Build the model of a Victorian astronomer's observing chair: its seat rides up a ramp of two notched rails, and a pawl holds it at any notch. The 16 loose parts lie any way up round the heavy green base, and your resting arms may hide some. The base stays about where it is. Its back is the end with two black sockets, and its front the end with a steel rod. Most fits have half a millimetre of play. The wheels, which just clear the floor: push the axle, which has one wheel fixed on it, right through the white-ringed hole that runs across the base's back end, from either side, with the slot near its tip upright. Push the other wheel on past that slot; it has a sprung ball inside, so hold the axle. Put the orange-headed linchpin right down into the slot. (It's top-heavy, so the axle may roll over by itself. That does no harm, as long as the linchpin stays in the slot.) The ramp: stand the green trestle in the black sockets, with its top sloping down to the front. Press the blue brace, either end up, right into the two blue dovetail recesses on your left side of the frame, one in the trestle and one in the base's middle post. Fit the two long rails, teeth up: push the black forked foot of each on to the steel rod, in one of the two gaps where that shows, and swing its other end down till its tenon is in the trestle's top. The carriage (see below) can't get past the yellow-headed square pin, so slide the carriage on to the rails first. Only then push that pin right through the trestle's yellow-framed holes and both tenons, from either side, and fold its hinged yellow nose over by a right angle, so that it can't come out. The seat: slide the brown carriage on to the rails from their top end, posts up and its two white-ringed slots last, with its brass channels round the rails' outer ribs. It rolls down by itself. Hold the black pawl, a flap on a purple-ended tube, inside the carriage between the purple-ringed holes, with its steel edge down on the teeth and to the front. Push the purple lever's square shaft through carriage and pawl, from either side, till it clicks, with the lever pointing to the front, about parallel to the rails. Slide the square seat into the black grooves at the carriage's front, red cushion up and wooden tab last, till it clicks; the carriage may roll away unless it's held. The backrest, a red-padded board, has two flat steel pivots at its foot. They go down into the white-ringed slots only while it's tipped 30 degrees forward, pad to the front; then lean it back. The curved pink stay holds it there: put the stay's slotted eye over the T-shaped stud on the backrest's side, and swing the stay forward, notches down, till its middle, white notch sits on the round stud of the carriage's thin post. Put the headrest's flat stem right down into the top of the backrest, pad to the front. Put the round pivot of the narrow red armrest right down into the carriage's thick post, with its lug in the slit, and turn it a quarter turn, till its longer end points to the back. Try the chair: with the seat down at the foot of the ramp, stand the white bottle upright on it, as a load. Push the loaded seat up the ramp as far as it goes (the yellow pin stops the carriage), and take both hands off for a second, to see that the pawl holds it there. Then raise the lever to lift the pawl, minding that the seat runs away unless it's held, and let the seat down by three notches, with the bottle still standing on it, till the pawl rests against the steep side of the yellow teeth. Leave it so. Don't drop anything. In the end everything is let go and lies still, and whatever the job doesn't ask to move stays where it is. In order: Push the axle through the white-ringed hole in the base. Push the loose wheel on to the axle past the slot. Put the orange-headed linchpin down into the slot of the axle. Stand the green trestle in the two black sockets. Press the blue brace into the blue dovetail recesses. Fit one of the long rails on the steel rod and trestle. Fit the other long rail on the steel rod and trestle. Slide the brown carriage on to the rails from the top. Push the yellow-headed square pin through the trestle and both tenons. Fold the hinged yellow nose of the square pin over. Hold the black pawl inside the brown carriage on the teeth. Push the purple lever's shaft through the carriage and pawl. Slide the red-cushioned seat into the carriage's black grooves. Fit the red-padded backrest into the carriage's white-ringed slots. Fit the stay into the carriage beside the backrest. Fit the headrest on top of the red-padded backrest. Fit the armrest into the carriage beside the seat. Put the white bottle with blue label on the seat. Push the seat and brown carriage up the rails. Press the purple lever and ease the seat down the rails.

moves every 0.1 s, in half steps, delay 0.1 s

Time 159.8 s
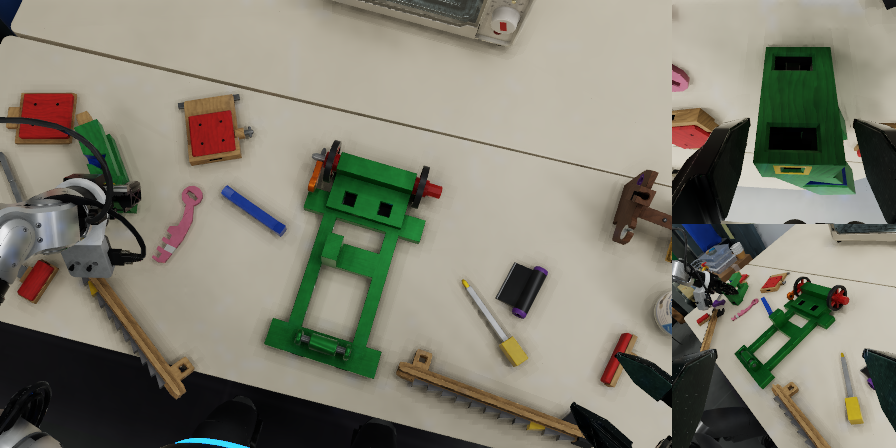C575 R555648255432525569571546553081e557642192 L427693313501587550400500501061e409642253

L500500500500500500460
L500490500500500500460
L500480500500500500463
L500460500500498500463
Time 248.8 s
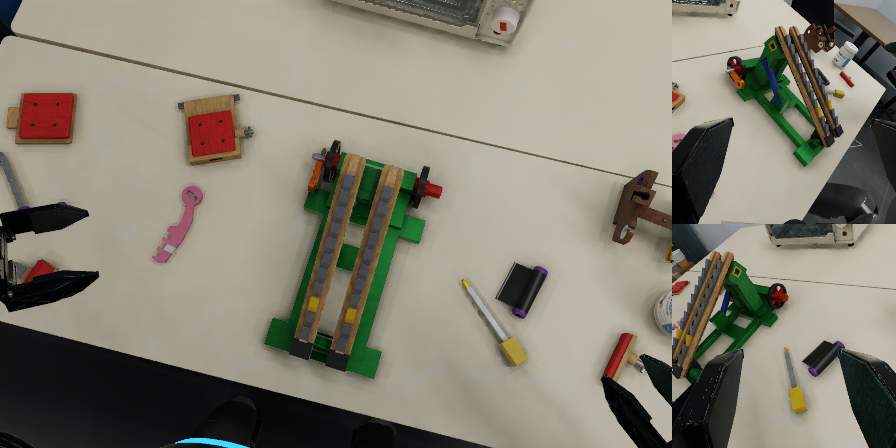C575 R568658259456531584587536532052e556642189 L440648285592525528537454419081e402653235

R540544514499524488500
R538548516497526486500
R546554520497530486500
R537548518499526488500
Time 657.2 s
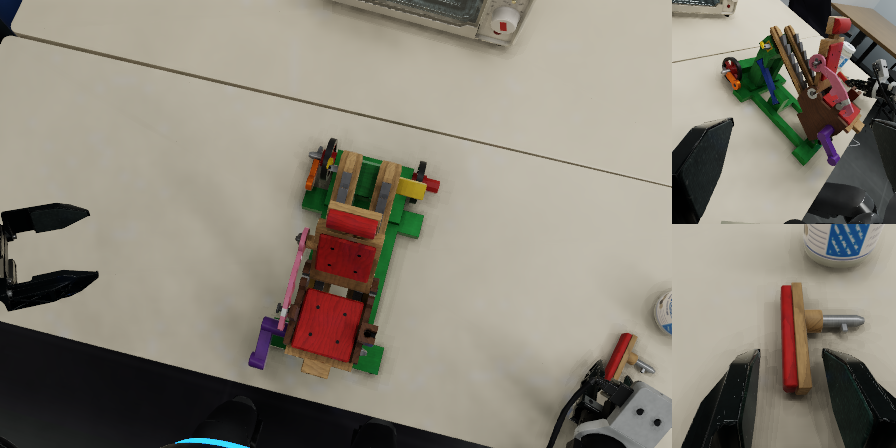C575 R582700260540552575585509449034e557645193 L440648285593525527536454419081e402650233

R505514505
R504510499
R502506498
hold
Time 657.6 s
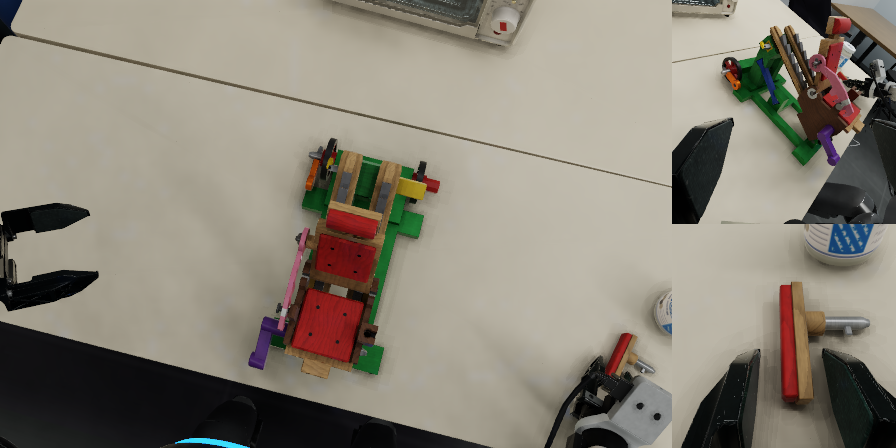C575 R583701261540552575585509449034e557646193 L440648285593525527536454419081e402650233

hold
hold
hold
R502500500
R504498501502500500500
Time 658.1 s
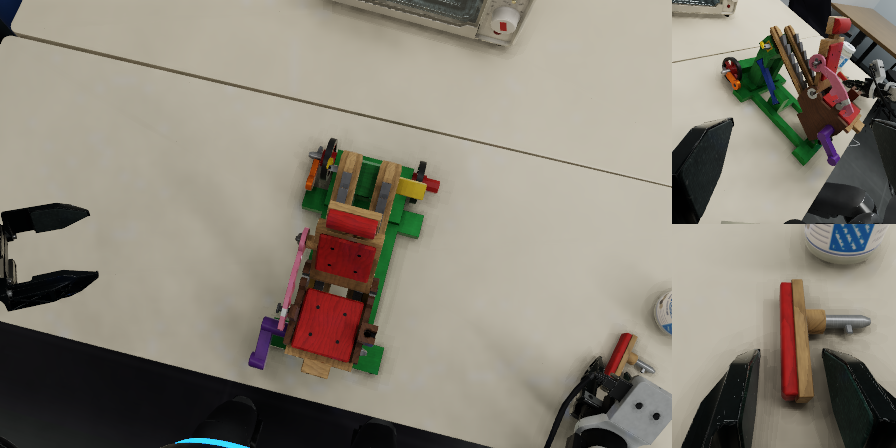C575 R583701260540553575586508449034e557646193 L440648285593525527536454419081e402650233

R504498501
R504498501
hold
hold
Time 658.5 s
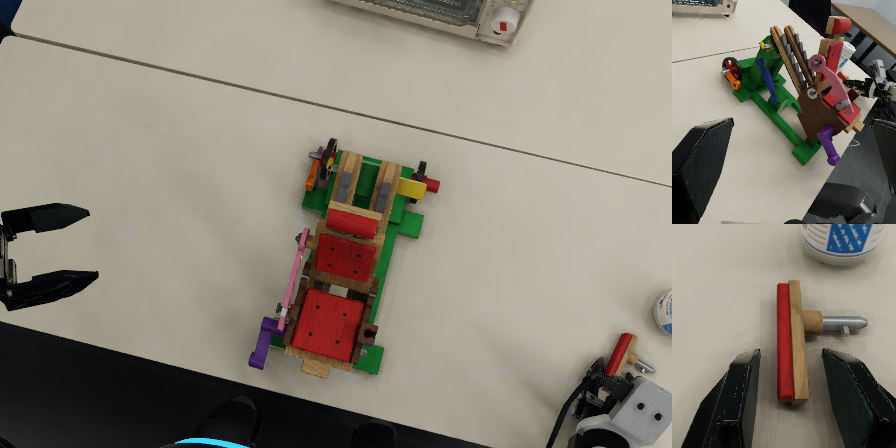C575 R583701260540552575586508449034e557646193 L440648285593525527536454419081e402650233

R500500500500500500466
R500500498500500500466
R500490498500500500482
R500480498500500500488
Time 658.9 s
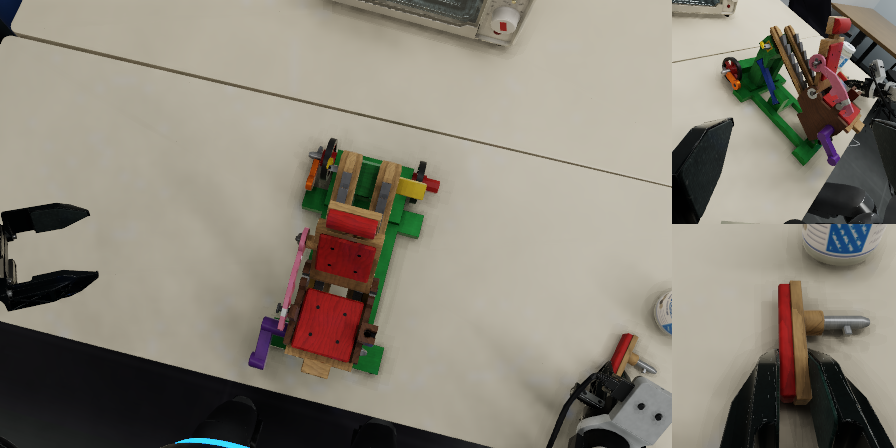C575 R583701260540553575586507449013e558645193 L440648285593525527536454419081e402650233

R500460500500500500488
R499442504502500502488
R498454509
R495472513509502502490e500490498
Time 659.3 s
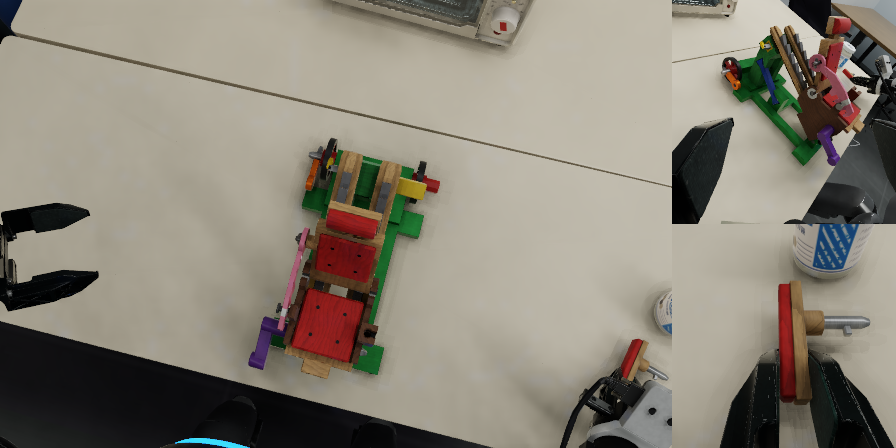C575 R584695259540554574586505450013e558639194 L440648285593525527536454419081e402650233

R498488511507502503490e498508492
R499496504
hold
hold
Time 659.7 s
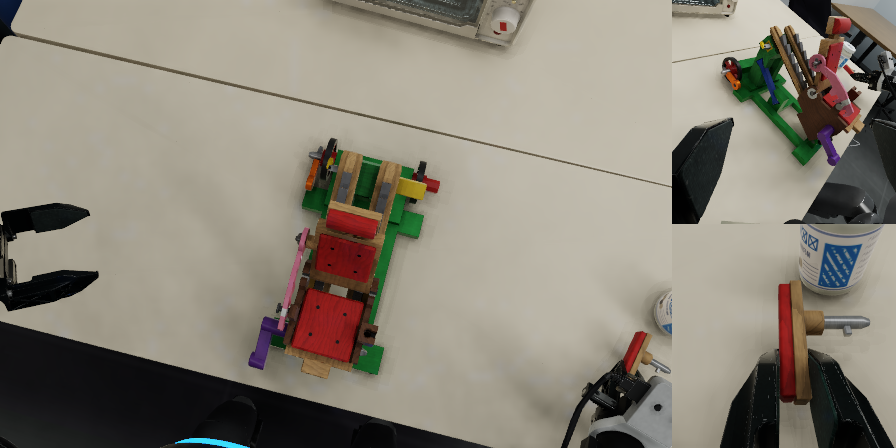C575 R583693260540553575586508449013e558638193 L440648285593525527536454419081e402650233

hold
hold
R495486513508496498490 L509500502506502499500
R489474525515490495490 L517500502510504498500
R488464536523488493490 L525500503513508495500
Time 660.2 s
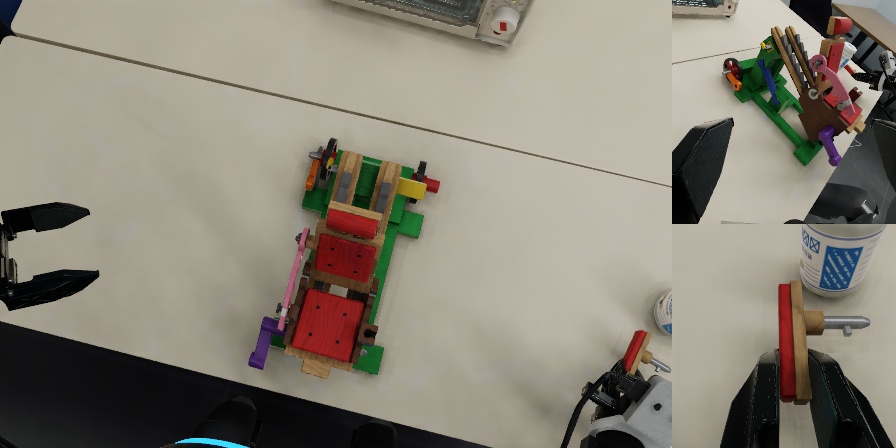C575 R583692262539550577587508451013e558639193 L441648285593524528536456417081e402651234

R485460540525486492490 L527502502513508495500
R477454542526482490490 L536504504517508494475
R469448544530476487490 L546504504521510491475
R463440543533474484490 L552500503524512490486
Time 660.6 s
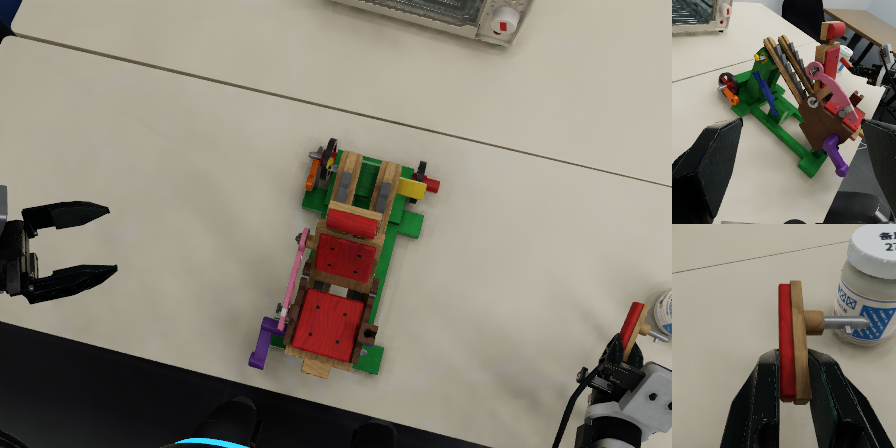C575 R579683270532534589592511462013e558642193 L447648286595518526531464412058e403655235

R460438540535474482490 L553500500523512491500
R457436536535476482490 L555494498522512489500
R454434533534476480490 L556490495522512489500
R451434527534476480490 L556486494522512489500
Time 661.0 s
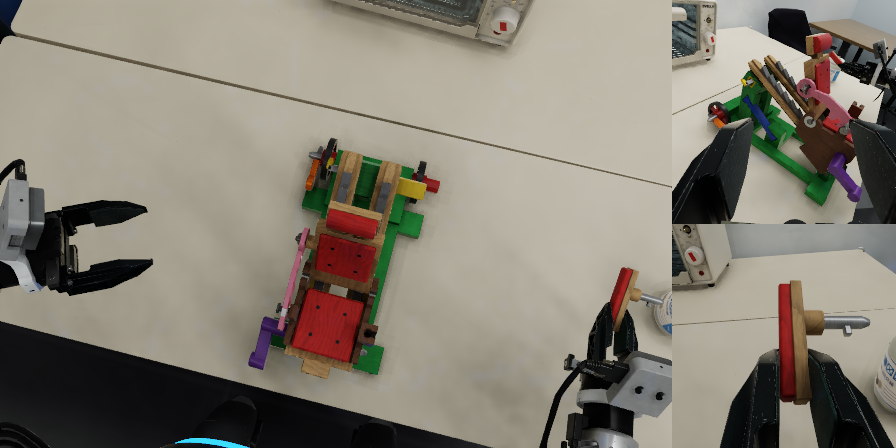C575 R572672277521511597597508478013e557646193 L456648287597508522523475406056e406661238

R446436524534476480490e496530501 L556484492522514489500
R445436521534476480490e495532503 L555480488522514487500
R445434519534476478490 L554478486522514487500
R442432515535476476490 L554476484522512487500
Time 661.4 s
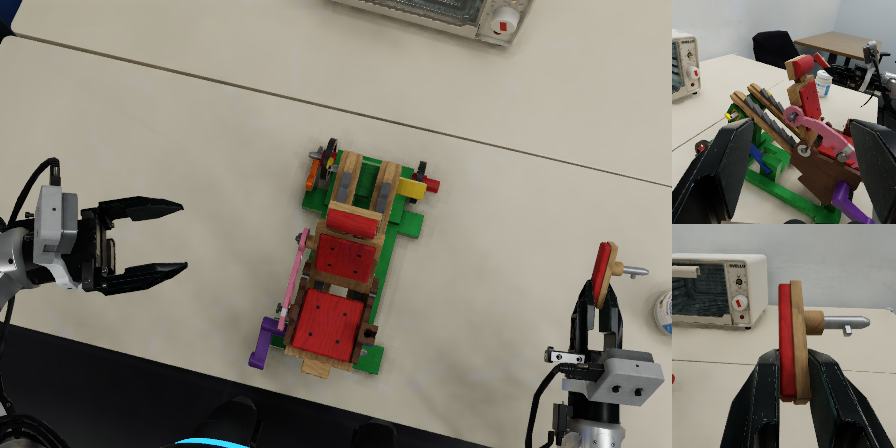C575 R563662281507489599600499493013e557651194 L465644285599499516515487402056e409665241

R441436509534478476490 L553476482522512487500
R437442504533480474490 L550474478520512487500
R436444500533480474490 L548472477520512489500
R434446497533480474490 L547470473522512489500
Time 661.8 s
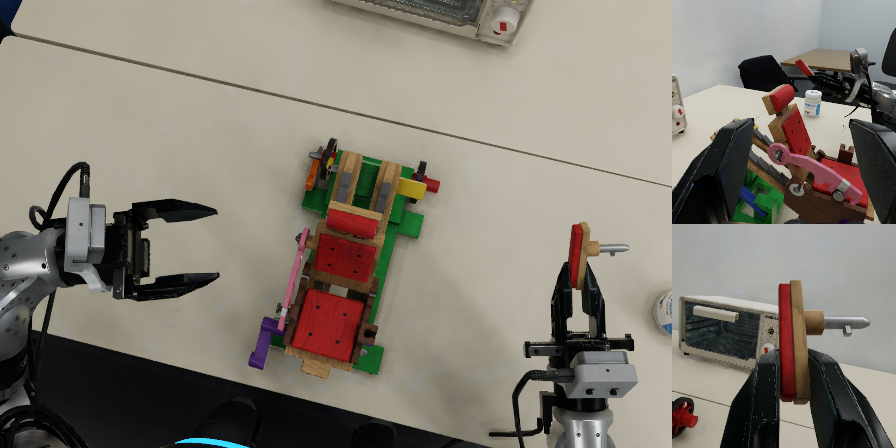C575 R553651283492469595599484503013e556655197 L473639282599489508508498400056e413668245

R435450494533480474490 L547468471522514487500
R435452492533482474490 L544468469522514487500
R432456491533482472490 L542468468520512487500
R431460487533484472490 L536474469516510488500
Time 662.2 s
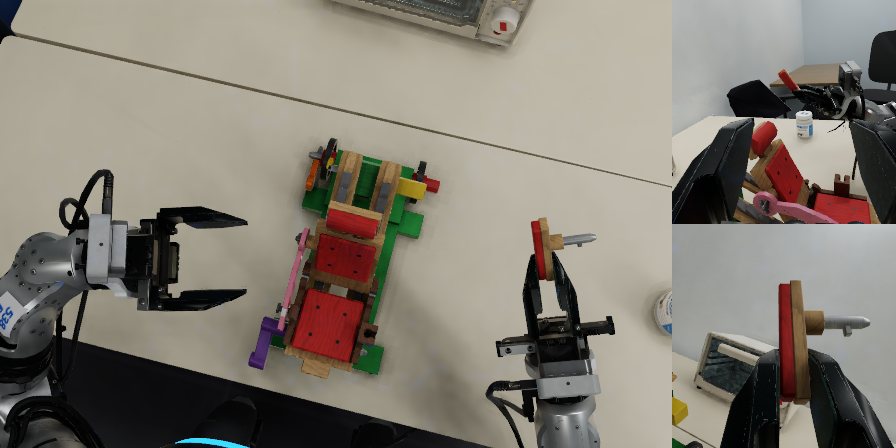C575 R541642282475453585594467509013e556659200 L480633277598480499501511401056e417670248

R431462485533484472490 L530476471514510491500
R431466485530486471490 L518486482509508494500
R431470485530486471490 L510494492505504497500
R429474483532488470490e487526525 L507498496
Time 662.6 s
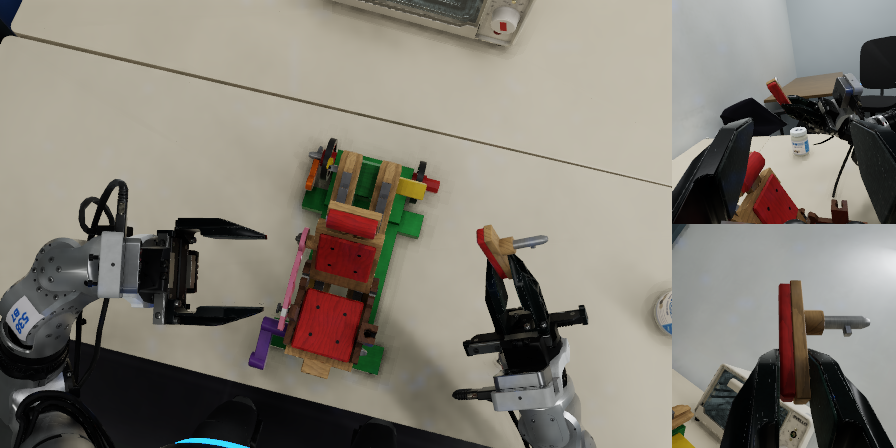C575 R530636280459445573585448508013e554663204 L483630274597476494498516401056e419671250

R428474481532488470490e486526528 L505500497
R428478481532490468490 L505500497
R426480482531492466490 L505500495
R429484485530492469490 L505500495
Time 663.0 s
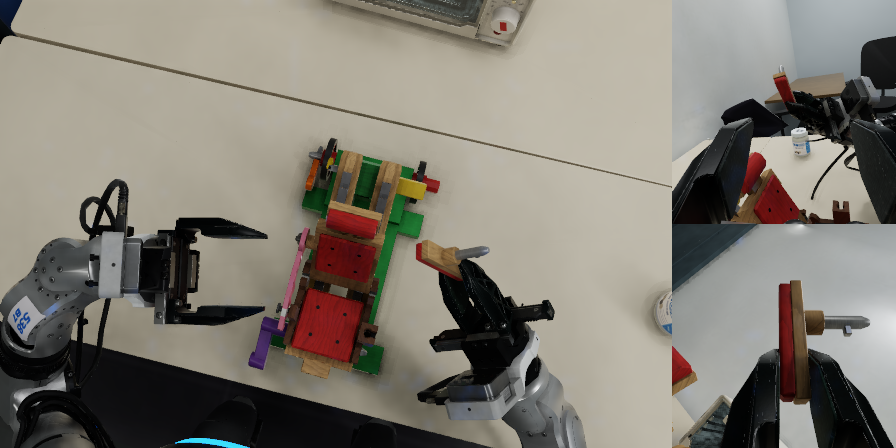C575 R518633277444441559573432501013e553666209 L484630274597476494498517401056e419671250

R438486487527494473490 L505500495
R453490490520496479490 L505500497
R459494491516496482490 L505500497
R465494491513496487490 L503500497
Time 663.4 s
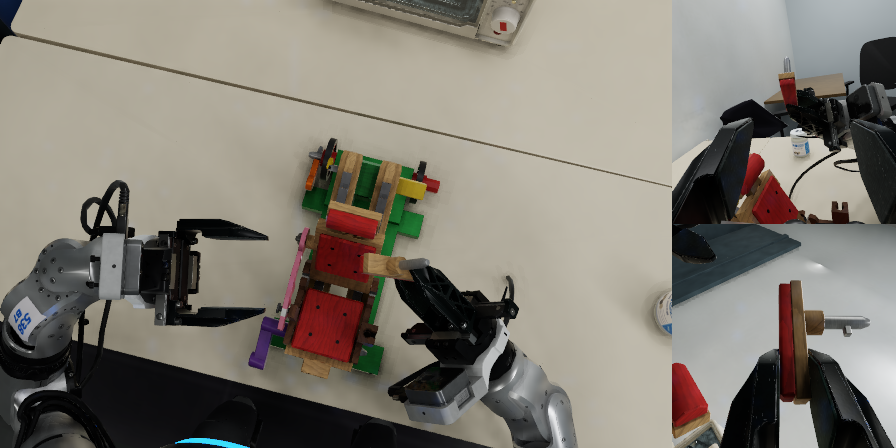C575 R509632276435443550562422492013e551668213 L484630274597476494498517401056e419671250

R468494493512496489490 L503498497
R472494494510496492490 L503498497
R476494493511496493490
R478494493509496494490
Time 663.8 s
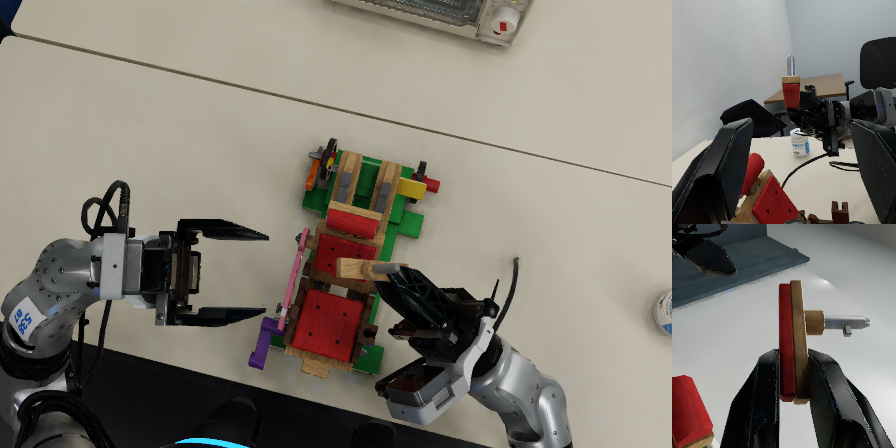C575 R505632276430445547556418487013e551669215 L484630274597476494498517401056e419671250

R482494494507496496490
R482492494507496496490
R482492494505496497490
R487492495
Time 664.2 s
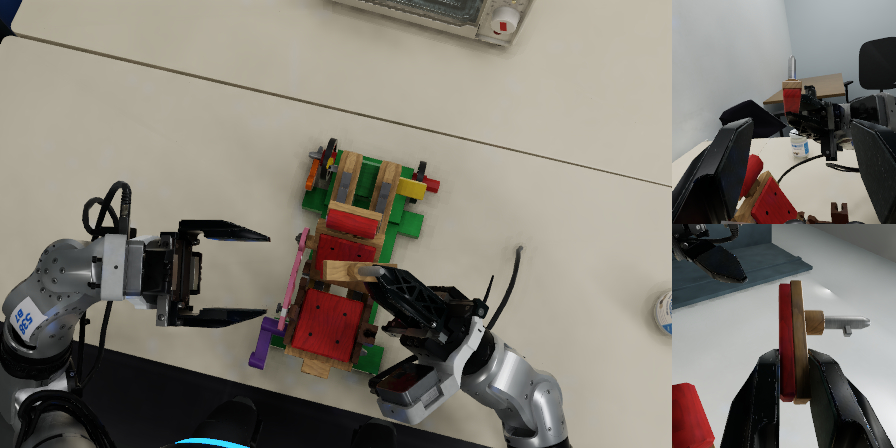C575 R503632276428446545553416485013e550669216 L484630274597476493497517401056e419671251

R490492494
R492494494
R492494494
R492494494
R493494495
R493494495
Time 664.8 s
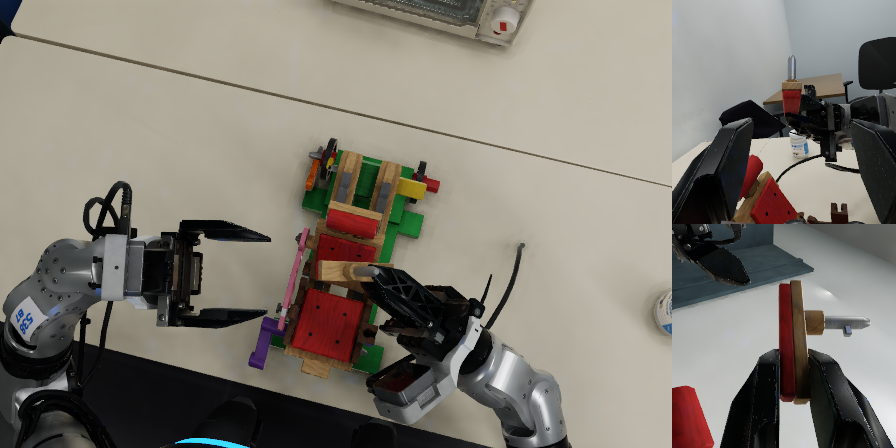C575 R502632275428447544552416484013e550669217 L484630274597476493497517401056e420671251

R495494495
R497494495
R497494497
R497496497
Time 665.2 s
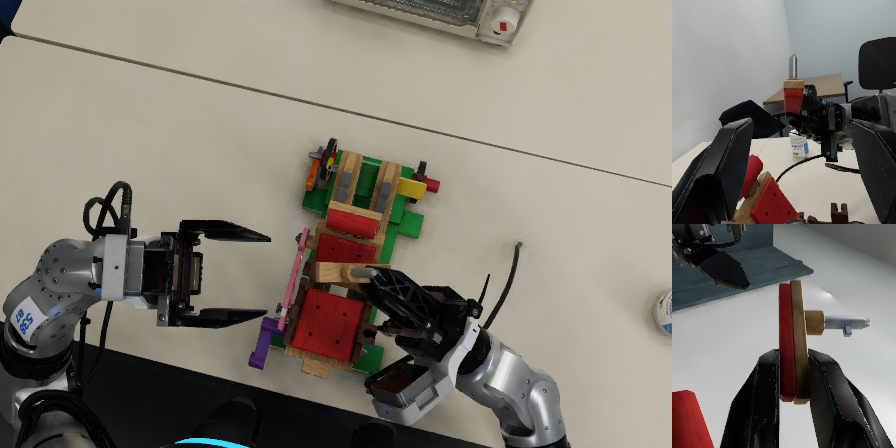C575 R502631275428447544552416484013e550669217 L484630274597476493497517401056e420671251

R497496497
R497496497
R497496497
R497496497
R497496497
R498496498
R500496498
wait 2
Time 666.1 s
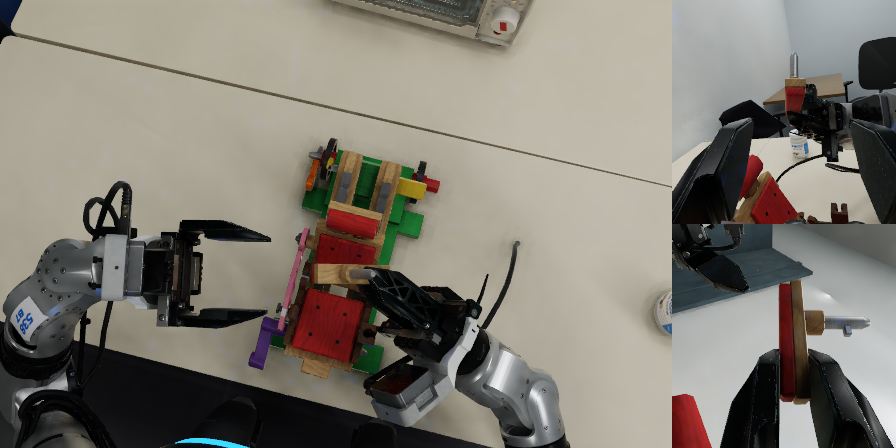C575 R502631275428446543553417485013e550669217 L484630274597476493497517401056e420671251

hold
L519496502500500500477
L533494503498498500477
L541496501498498500488
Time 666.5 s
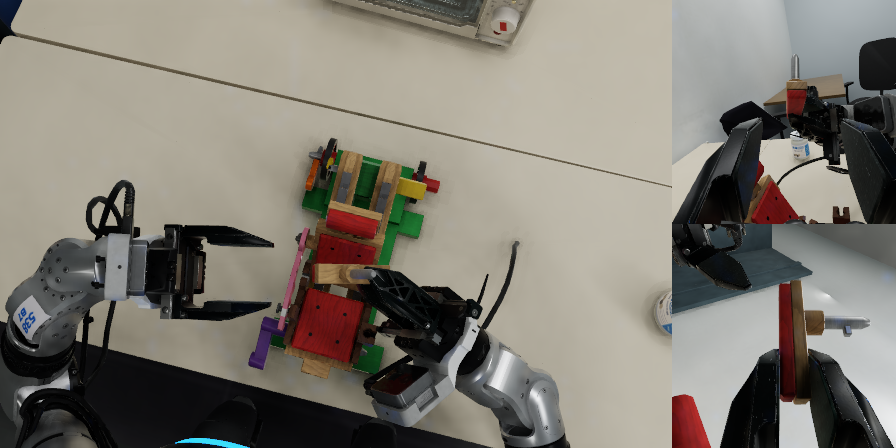C575 R502631275428446543553417485013e550669217 L487628274597475493498518402034e421671252

L525502503
L521500501
L521498501
L520498500
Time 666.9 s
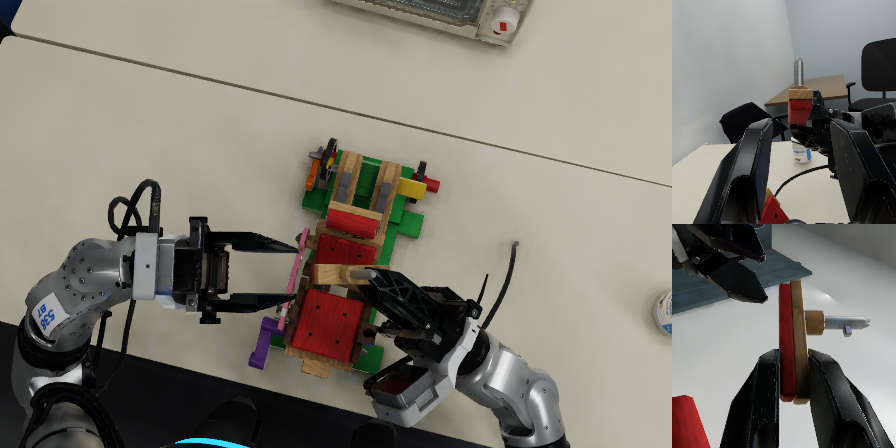C575 R502631275428446543553417485013e550669217 L491628274597475494498517401033e424670255

L518500500
L516498500
L518498498
L516498500
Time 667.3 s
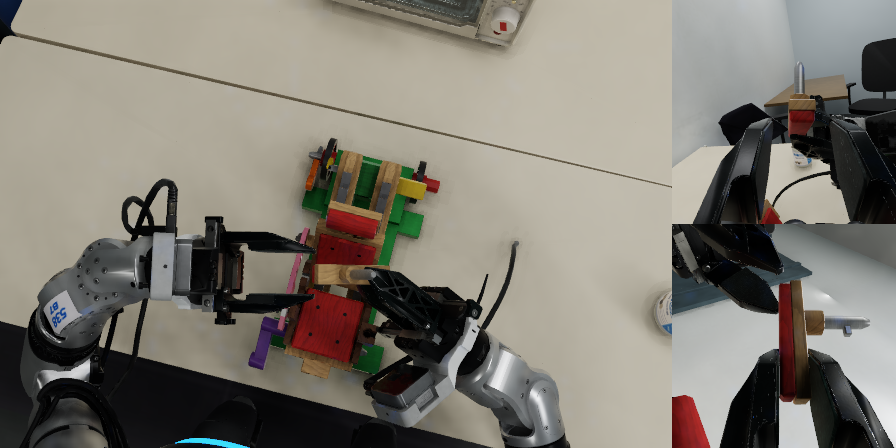C575 R502631275428446543553417485013e550669217 L494627274597476494498517401033e426670257

L512500499
L506500501
hold
hold
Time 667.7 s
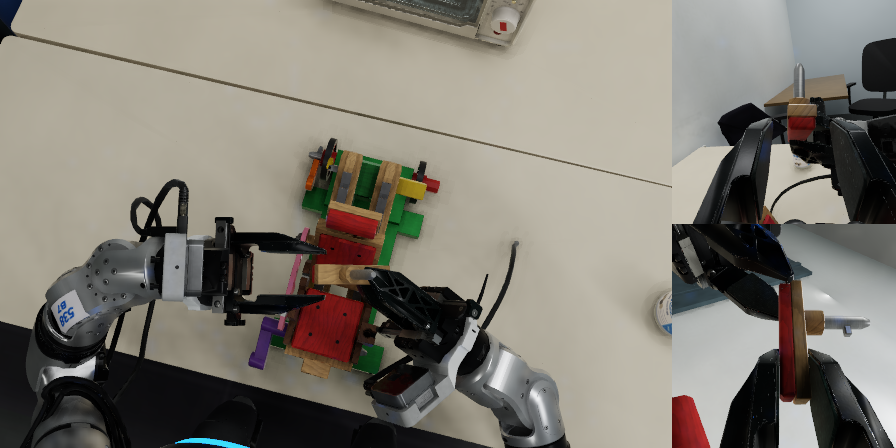C575 R502631275428446543553417485013e550669217 L496627274597476494498517401033e427670258

hold
L500500500500500500467
L500500500500500500467
L500500500500500500482
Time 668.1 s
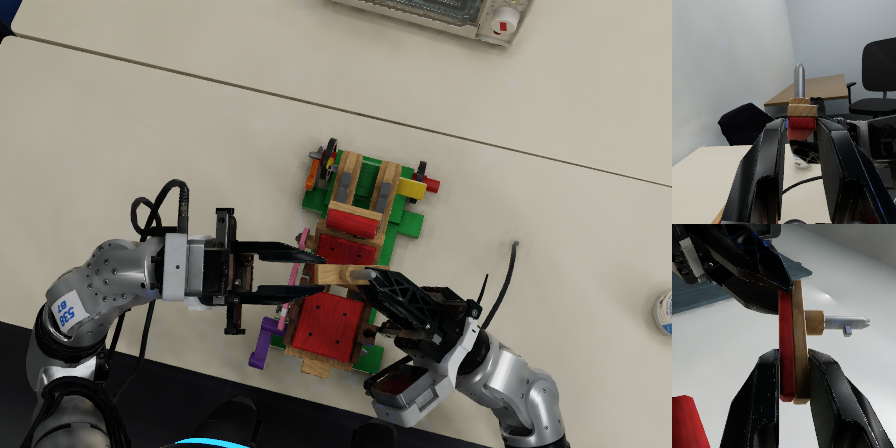C575 R502631275428446543553417485013e550669217 L496627274597476494498517401015e427670258

L500500500500500500485
L500500500500500500485
L500500500500500500485
R500500500500500500514
R500500500500500500514
R509506496500500500511
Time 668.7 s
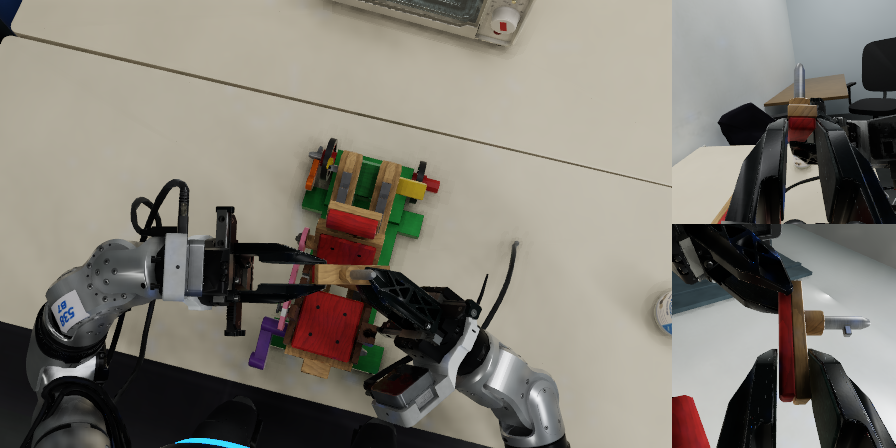C575 R502631275428446543553417485024e550669216 L496627274597476494498516401015e427670258

R518512490
R526518488
R526518488
R523516491
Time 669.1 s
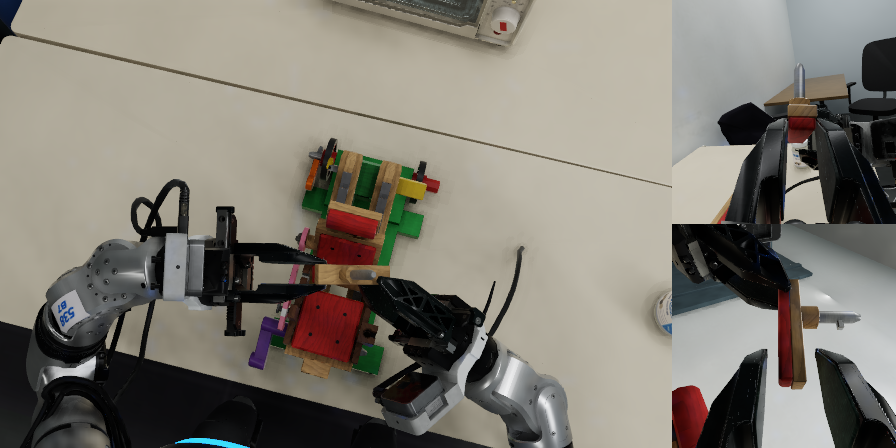C575 R505633272428446542554417485026e551669214 L496627274597476494498516401015e427670258

R519514494
R517512494
R515512495
R515512495
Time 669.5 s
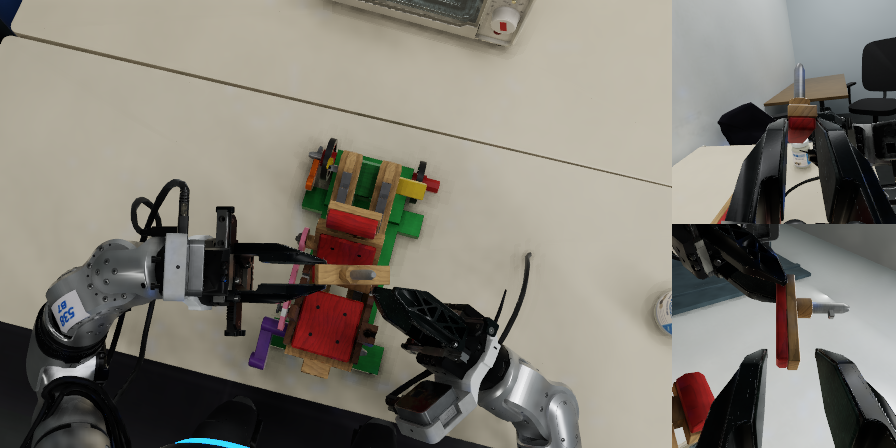C575 R507635271427446542554417485026e551668212 L496627274597476494498516401015e427670258

R515512495
R512510497
R508508500
R504506501
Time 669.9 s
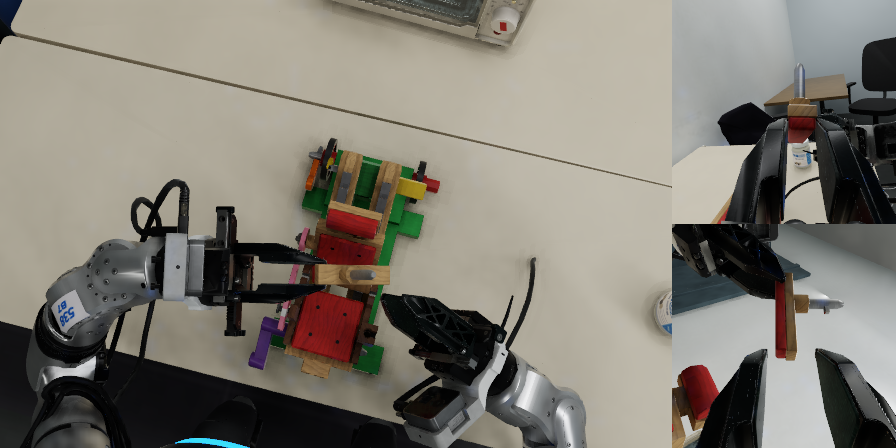C575 R509636270427445542554417485026e551668211 L496627274597476494498516401015e427670258

R505506503
R503504503
R502504502
R502504502
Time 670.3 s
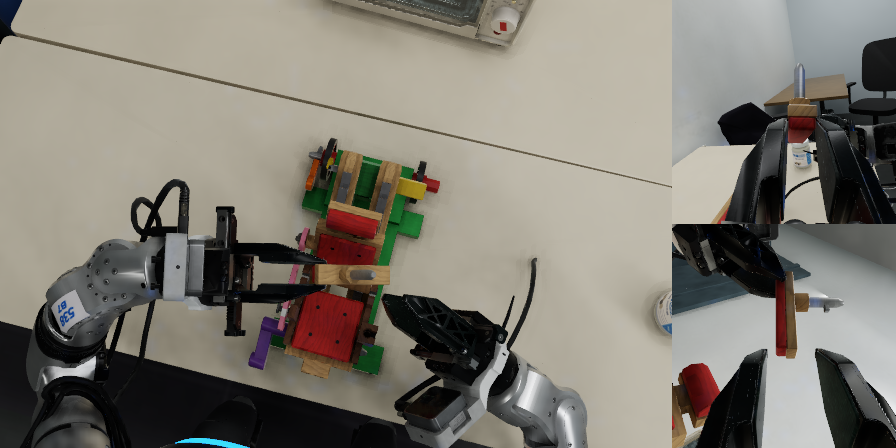C575 R509636270427446542553417485026e551668211 L496627274597476494498516401015e427670258

R502504502
R502504502
R502504502
R502504502
R502504502
R502504502
R502504502
R502504502
R502504502
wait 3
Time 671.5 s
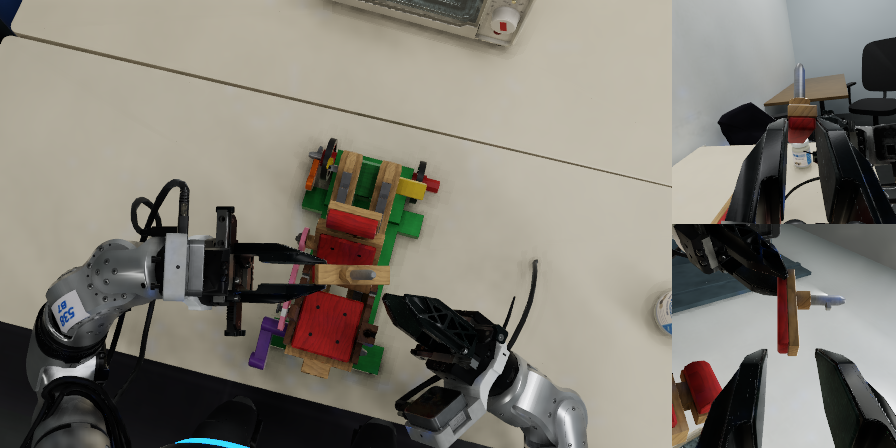C575 R509636270428446543553417485026e551668210 L496627274597476494498516401015e427670258

R502506498498504498500 L500496498
R503510495497506497500 L502492498502502498490
R505518495495508495500 L502492498
R506522499494510493500
R508524498492512494500
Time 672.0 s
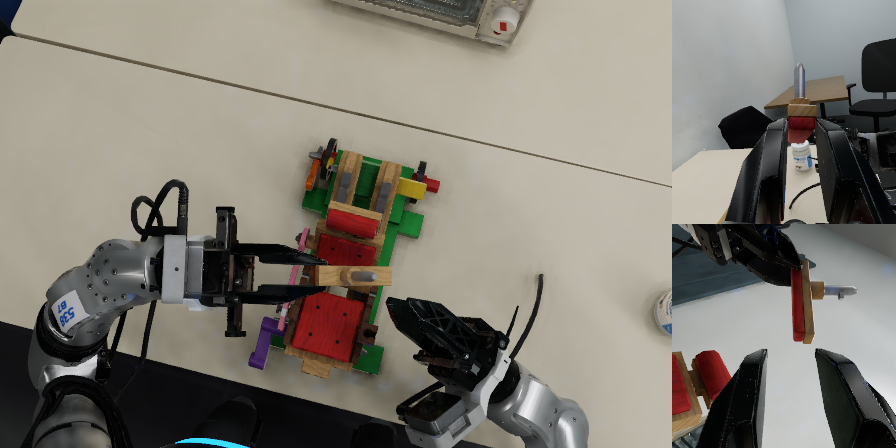C575 R511640270429449548551415486026e551669207 L496626273597475494498518402015e427669258

R506522499492512494500
R506522499492512494500
R504522499494510493500
R503522497494510493500
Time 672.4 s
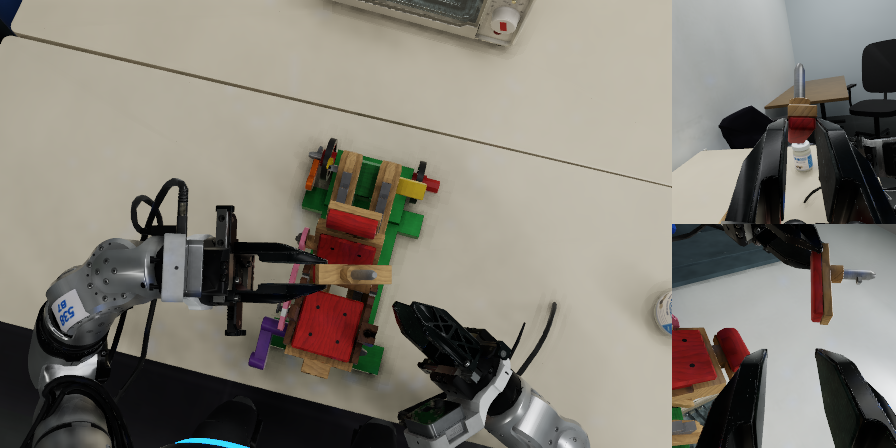C575 R512645270431455556546412487026e550669203 L496626273597475494498518402015e427669258

R503522497494512493500
R503520495494512491500
R503518495494512491500
R503520495494512491505
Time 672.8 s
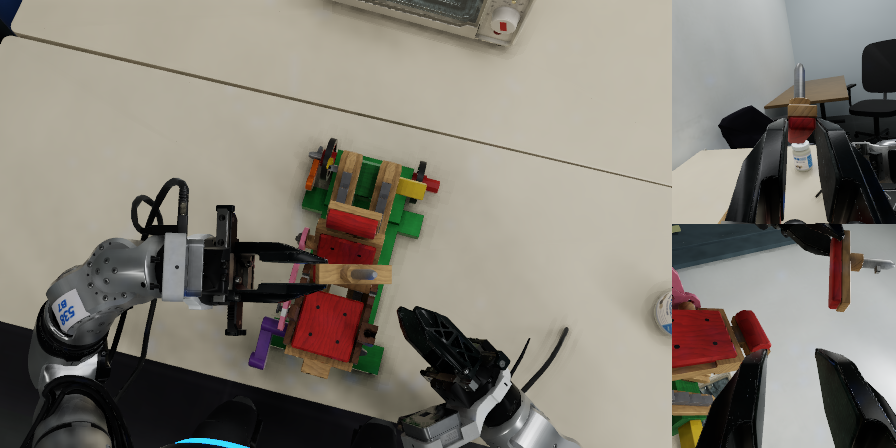C575 R513649269433461563541410487026e549669198 L496626273597475494498518402015e427669258

R503520495494512491505
R503520493494510491500
R503518493492510492500
R503518493492512492500
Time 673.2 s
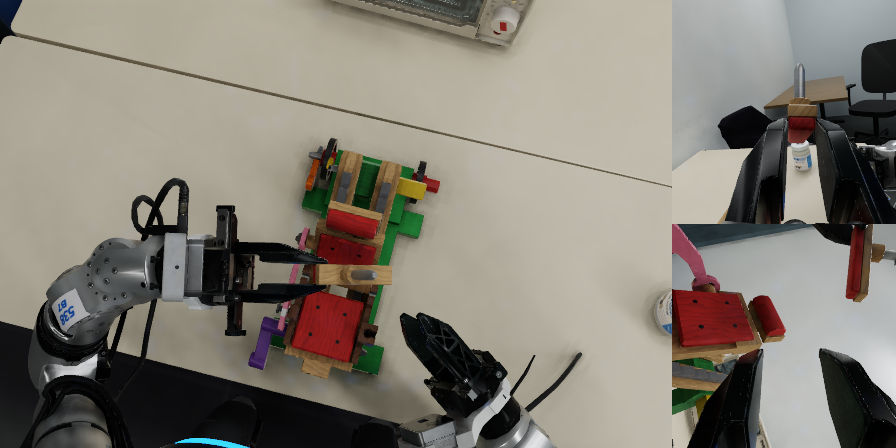C575 R514653268436467570535407489030e548669194 L496626273597475494498517402015e427669258

R503518493494512491500
R504518491495510489500
R504518491493510489500
R504516489493510489500
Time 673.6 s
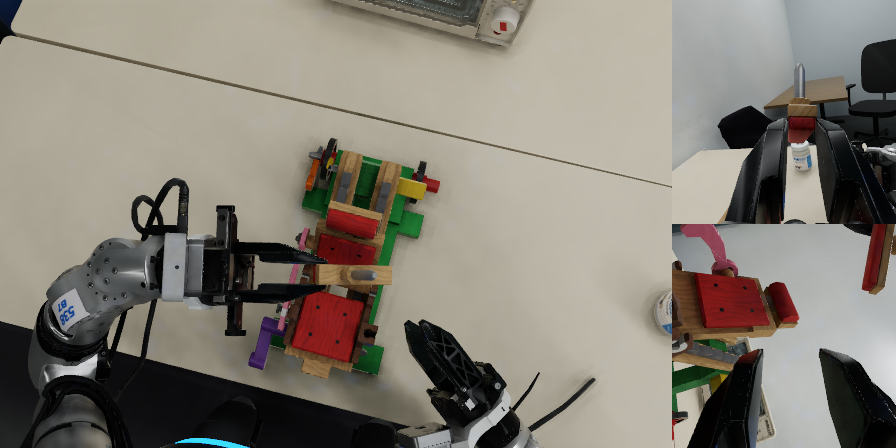C575 R516656267440474575529405490030e546668189 L496626273597475494498517402015e427669258

R502516491493510489500
R502516489495510489500
R502516489495510489500
R504514489493510489500
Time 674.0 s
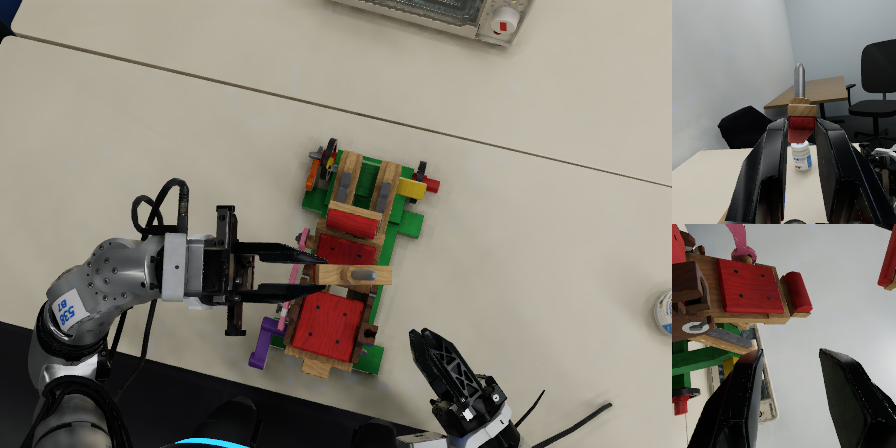C575 R517659265443480580522403492030e544667185 L496626273597475494498517402015e427669258

R504514489493510489500
R503512487493510489500
R501514487495510489500
R501512485495510487500
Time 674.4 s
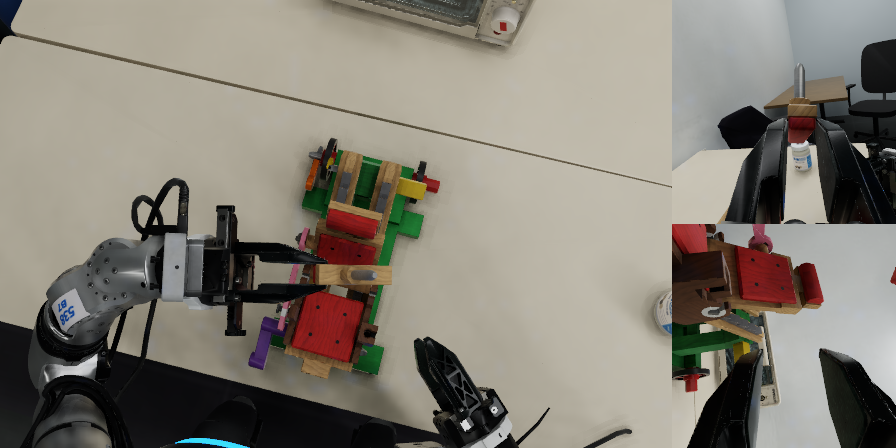C575 R518661263448487584515401494030e542665181 L496626273597475494498517402015e427669258

R501512485495510487500
R501510485495510487500
R501508485495510489500
R501508485495508489500
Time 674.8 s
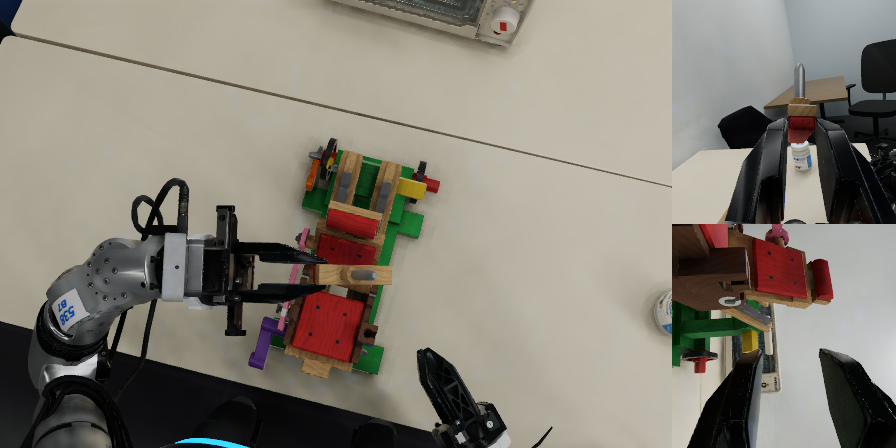C575 R519663261452493587507400496030e539664177 L496626273597475494498517402015e427669258

R501506485495506489500
R498504490496504493500
R497502495
R498502498
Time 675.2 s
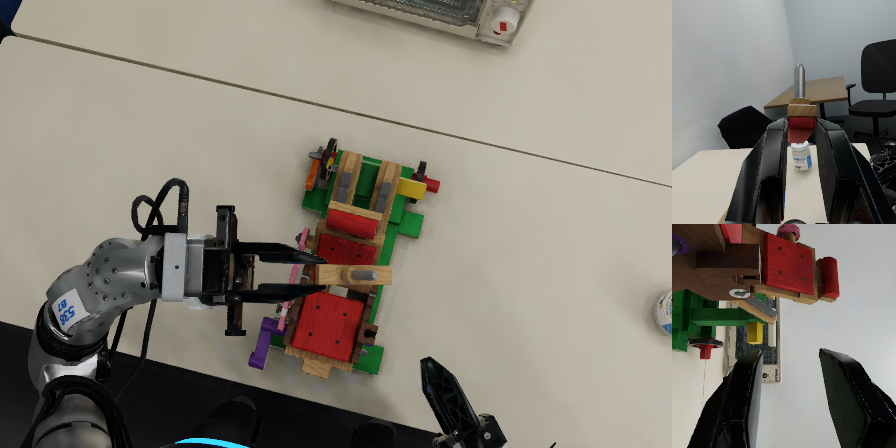C575 R519663259454497589501400497030e537663175 L496626273597475494498517402015e427669258

R498504498
R497504497
R497504497
R497504497
R498504498
R498504498
R496502499
R496502499
R496502499
R497502497
R497502497
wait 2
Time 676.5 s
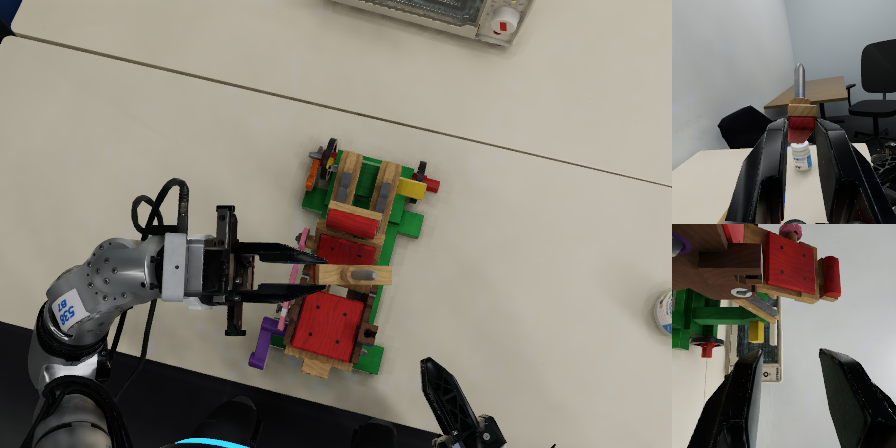C575 R519664259455497589501400498030e537663174 L496626273597475494498517402015e427669259

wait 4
L500490520510488500490
L501480543518474498490
L501472559525464494490
L499470560527462494490
